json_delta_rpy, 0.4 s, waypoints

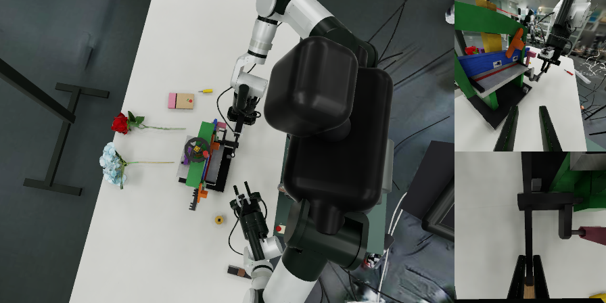R 226 -160 69, 1 30 -95, 100 -1 0, 10. L 168 106 123, 47 -85 -26, -84 -52 17, 30. Camera 198 234 1250, 5 -22 -97, -98 -22 0

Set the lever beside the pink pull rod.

{"right": {"position": {"x": 5.2, "y": -0.1, "z": -0.1}, "rotation": {"roll": 0.0, "pitch": -0.1, "yaw": 0.3}, "grip": 0.00}, "left": {"position": {"x": 0.0, "y": -0.1, "z": 0.3}, "rotation": {"roll": -0.1, "pitch": 0.0, "yaw": 0.1}}}
